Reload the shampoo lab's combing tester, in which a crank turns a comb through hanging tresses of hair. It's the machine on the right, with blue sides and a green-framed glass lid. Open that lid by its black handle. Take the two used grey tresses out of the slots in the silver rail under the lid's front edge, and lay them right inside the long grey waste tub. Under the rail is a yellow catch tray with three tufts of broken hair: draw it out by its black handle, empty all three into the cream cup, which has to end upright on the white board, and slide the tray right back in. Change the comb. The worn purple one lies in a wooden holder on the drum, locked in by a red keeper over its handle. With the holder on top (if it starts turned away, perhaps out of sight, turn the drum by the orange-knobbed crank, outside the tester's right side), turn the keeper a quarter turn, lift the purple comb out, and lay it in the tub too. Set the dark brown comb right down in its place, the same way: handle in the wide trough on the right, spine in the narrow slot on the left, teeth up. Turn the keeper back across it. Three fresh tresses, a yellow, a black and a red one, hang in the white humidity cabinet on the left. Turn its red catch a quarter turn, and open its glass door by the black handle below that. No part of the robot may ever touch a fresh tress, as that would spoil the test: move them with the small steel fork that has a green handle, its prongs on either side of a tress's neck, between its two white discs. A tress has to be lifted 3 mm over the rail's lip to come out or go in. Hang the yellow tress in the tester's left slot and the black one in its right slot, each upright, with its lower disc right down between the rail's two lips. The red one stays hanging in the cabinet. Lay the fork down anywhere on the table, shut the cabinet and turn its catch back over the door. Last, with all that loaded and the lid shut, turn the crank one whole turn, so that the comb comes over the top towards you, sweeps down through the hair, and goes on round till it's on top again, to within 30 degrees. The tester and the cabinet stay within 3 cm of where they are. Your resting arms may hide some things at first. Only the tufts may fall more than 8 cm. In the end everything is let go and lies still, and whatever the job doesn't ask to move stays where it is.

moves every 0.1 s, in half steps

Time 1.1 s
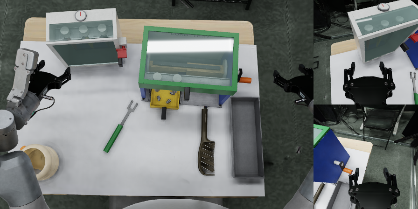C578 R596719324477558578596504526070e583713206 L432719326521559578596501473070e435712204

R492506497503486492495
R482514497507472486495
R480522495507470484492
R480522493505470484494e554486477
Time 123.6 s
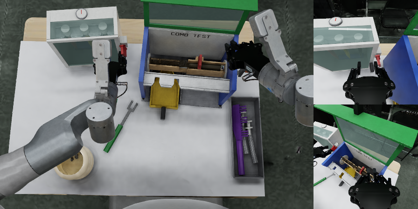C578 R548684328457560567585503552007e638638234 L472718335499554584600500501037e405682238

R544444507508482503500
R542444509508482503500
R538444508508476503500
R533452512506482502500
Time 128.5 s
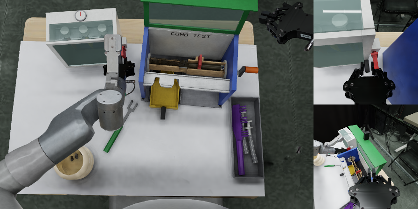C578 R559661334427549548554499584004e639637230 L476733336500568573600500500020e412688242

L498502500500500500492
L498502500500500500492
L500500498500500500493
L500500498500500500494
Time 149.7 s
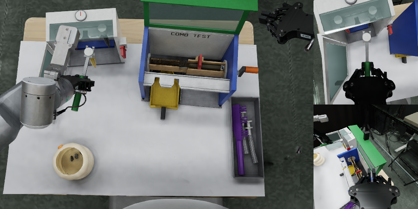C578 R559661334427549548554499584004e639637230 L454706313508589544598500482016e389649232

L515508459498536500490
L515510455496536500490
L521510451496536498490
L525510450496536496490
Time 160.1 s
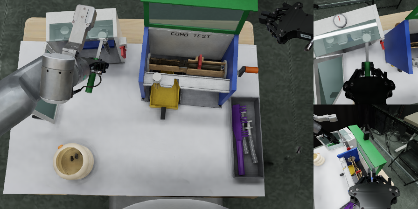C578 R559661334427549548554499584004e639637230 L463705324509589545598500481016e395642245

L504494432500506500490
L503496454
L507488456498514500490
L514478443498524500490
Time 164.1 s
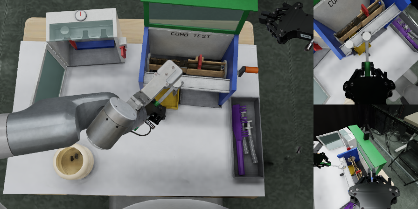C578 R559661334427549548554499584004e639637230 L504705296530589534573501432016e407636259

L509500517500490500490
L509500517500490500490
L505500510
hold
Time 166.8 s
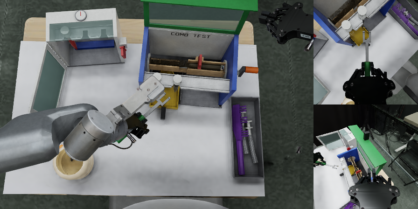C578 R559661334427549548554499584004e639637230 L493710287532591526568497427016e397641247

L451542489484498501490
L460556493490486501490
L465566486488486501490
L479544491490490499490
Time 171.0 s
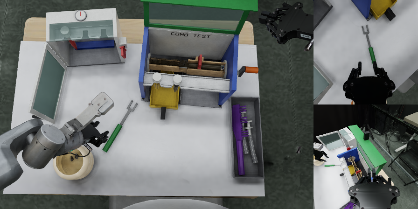C578 R559661334427549548554499584004e639637230 L461733283531591527569498428033e385646217

L420438497506524502500
L428452491508518501500
L437460484506516500500
L458474491504510500500
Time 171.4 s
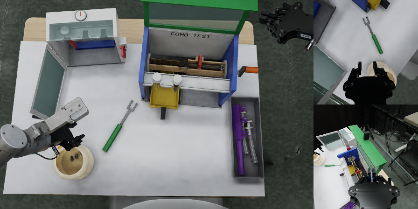C578 R559661334427549548554499584004e639637230 L448724281534591525557501418033e385644199

L456478491506510500500
L445476484508516501500
L433476482508516501500e512476437
L453486487504508500500e508478462
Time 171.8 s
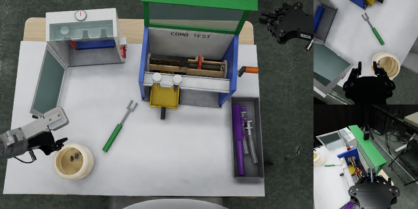C578 R559661334427549548554499584004e639637230 L438719278537589526547505412033e386642188

L449496485504510502500
L441492486510520501500
L429492489510520503500
L431502506510524505500
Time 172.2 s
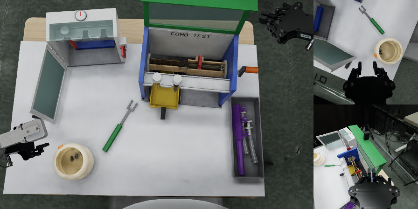C578 R559661334427549548554499584004e639637230 L426718275540588525533512406033e388639183

L432512522512528505500
L459510517508518503500
L476518530504518504500
L479526551503526508500
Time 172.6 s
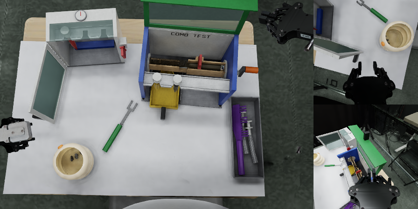C578 R559661334427549548554499584004e639637230 L417722281541588523516518403033e386640189

L485524549502522506500
L497524540502516504500
L502528536502512504500
L506524532500510504500
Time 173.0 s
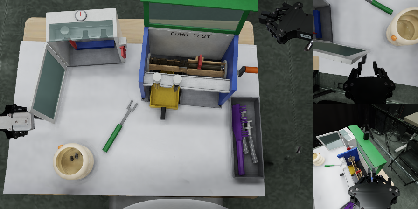C578 R559661334427549548554499584004e639637230 L415726288540589520505519402033e384642199

L504520526500510502500
L505512516500506500500
L505512508
L508514507
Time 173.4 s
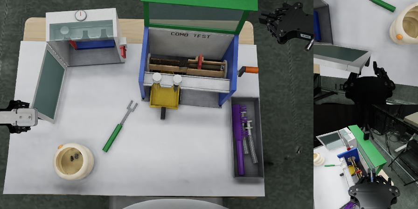C578 R559661334427549548554499584004e639637230 L416730292540590518501519402033e384644205

L508514505
L508512505
L508512505
L506512504
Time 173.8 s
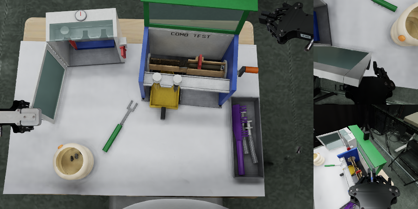C578 R559661334427549548554499584004e639637230 L417732292540590518501519402033e384644206

L506512504
L504506502502502500495
L504502502502502500495
L502500502500500500492
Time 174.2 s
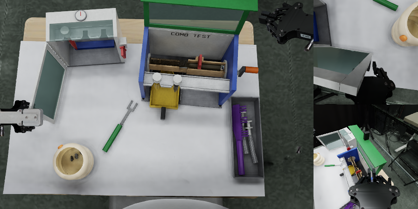C578 R559661334427549548554499584004e639637230 L417733292540590518500520402029e384644207

L502500500500500500492
L504500502500500500492
L504500502500500500492
L504500502500500500492
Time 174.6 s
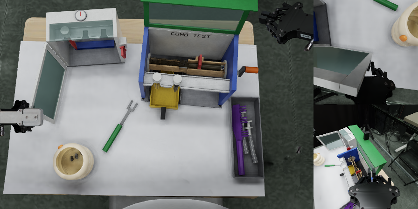C578 R559661334427549548554499584004e639637230 L417734292540590518501519402018e384644207

L504498502500500500492
L504498502500500500493
L504498502500500500495
L502498502502500500495
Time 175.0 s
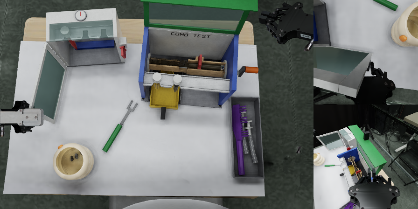C578 R559661334427549548554499584004e639637230 L417734292539590518501519402017e384644207

L502498502502500500506
L502498504
L502498504
L502498502
hold
L502498504
L502498504
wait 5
L530498498496486498500
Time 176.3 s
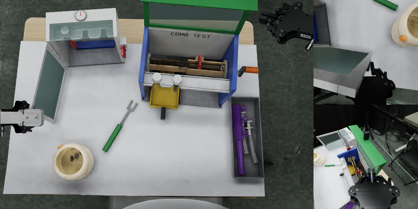C578 R559661334427549548554499584004e639637230 L417734292539590518501519402017e384644207

L561498492492470493500
L547498493498482496500
L544500495498484494500
L561500494495470492500
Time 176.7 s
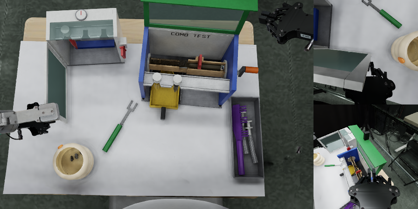C578 R559661334427549548554499584004e639637230 L429734291539589523523515404016e384644206

L542498497496482494500
L544498501497484492500
L562500504495472490500
L573500513497470488500
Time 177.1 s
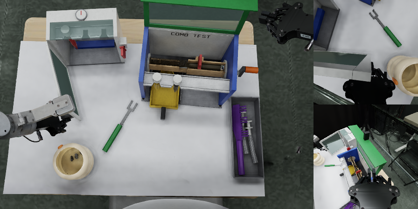C578 R559661334427549548554499584004e639637230 L440733293540587528542509410015e384645208

L571500517497470488506
L567500520499468488500
L564498526499468488500
L560500530501470488500
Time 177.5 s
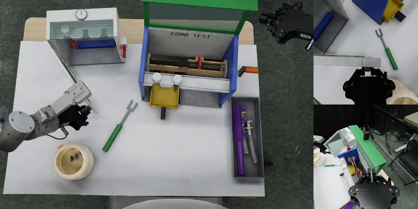C578 R559661334427549548554499584004e639637230 L453733298540584537564503423013e385647214

L560500534503470488500
L554500538505468490506
L549498541507468492500
L545498545509468493500
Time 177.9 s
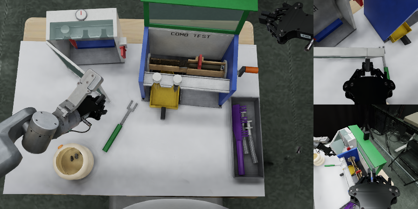C578 R559661334427549548554499584004e639637230 L462734305535581547579501439013e386650223

L545496549510468495500e521544549
L541498553510466497500e525550552
L538500555508466495500
L533502554508466495500
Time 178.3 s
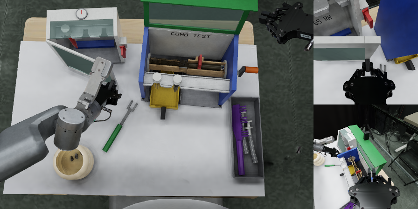C578 R559661334427549548554499584004e639637230 L471733317522576562594501465012e392660235

L528498560510466495500
L522498558510470497500
L517498551508474499500
L511498539506480498500
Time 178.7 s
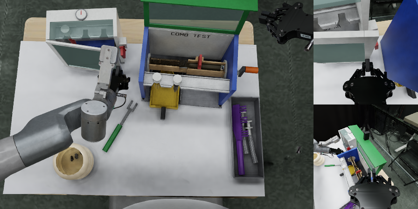C578 R559661334427549548554499584004e639637230 L474733327510572569599501484012e400666245

L508498533506484498500
L506498528504486498500
L504498524504488498500e521522511
L503498516502492498500e514518505
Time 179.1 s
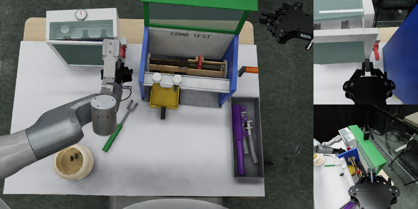C578 R559661334427549548554499584004e639637230 L475733333503569572600501495013e405671249

L501498512502494498500
L501498514502494500500
L501498516502492500500
L501498516502492500500
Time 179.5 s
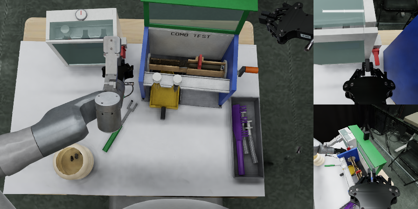C578 R559661334427549548554499584004e639637230 L476733335500569572600501500013e407672250

L501498514502492500500
L501498510
L502498506
hold
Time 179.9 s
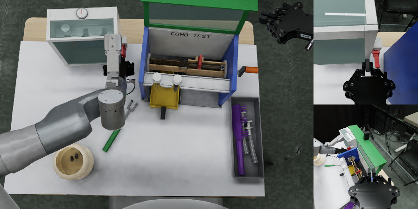C578 R559661334427549548554499584004e639637230 L476733336497568573600501502013e409673252

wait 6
L500500502
L500500504
L500500504
hold
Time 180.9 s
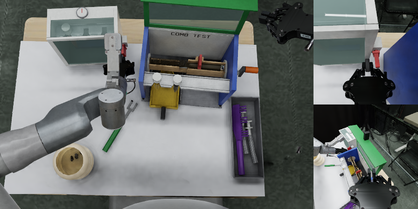C578 R559661334427549548554499584004e639637230 L476733337498568573600501502013e409673252

hold
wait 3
L498500502502500500520
L498500502502500500520
L498502498498500500513
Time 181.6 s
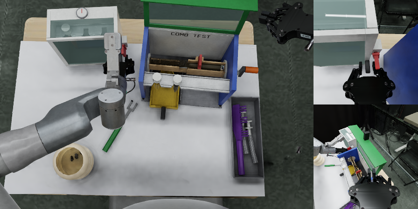C578 R559661334427549548554499584004e639637230 L476732338498567574600501502029e409673252

L498504496
hold
hold
hold
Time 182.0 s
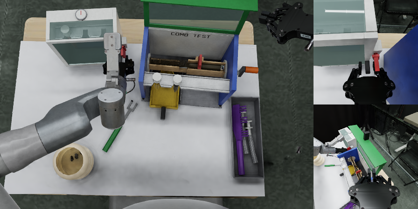C578 R559661334427549548554499584004e639637230 L476733337498568573600501503031e409673252

L501476480502502500500
L502448462506502500500
L504428474512502499514
L505422492518504499514
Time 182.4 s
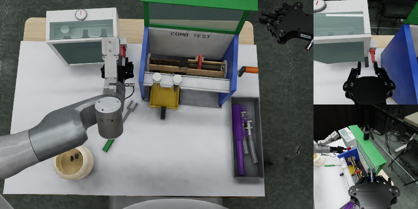C578 R559661334427549548554499584004e639637230 L476722332499564577600501501040e405671250

L502424504522504499518
L501426510522504499512
L501468520512502499507
L500502530
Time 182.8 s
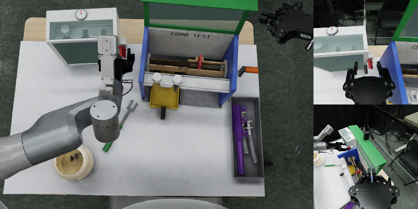C578 R559661334427549548554499584004e639637230 L477712335501554584600500499054e403668248

L491510519
L484504505e491506485
L478502499e487504481
L480506495
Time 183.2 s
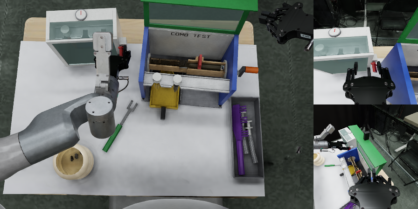C578 R559661334427549548554499584004e639637230 L474713337501554584600500499054e402669247

L488502497
L490504499
L490508499
L488510497
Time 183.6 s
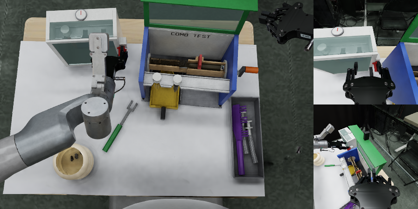C578 R559661334427549548554499584004e639637230 L471713337501554584600500499055e401668245

L492508497
L494510498
L494514498
L494516498
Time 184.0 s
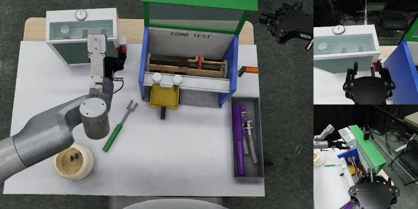C578 R559661334427549548554499584004e639637230 L470715337501554584600500499055e400668244

L496512498
L498506498
L500504498
L500504498
L500504498
L500504498
L500504498
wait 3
R479486515500498498500 L497488488
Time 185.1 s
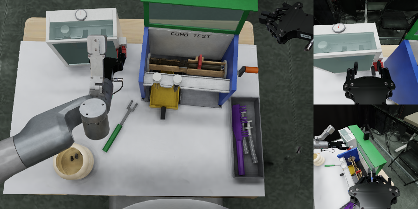C578 R559661335427550547554499584004e638636232 L470716336501554584600500499055e400668244

R458472531498496496500 L494476476
R447462537500494496500 L492466473
R451478545 L474466474500502500505
R454494555500496500500 L456470473500502500505
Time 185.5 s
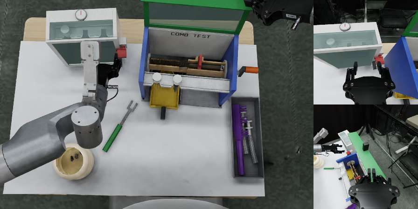C578 R549656343427551545552498586004e633633243 L466711330502555583600500498057e396665239

R456504559500494498500 L446472474
R474506534 L469482486
R472510532e471510538 L462490496502498500510
R465516546498496500500e459512549 L448494497502500500510
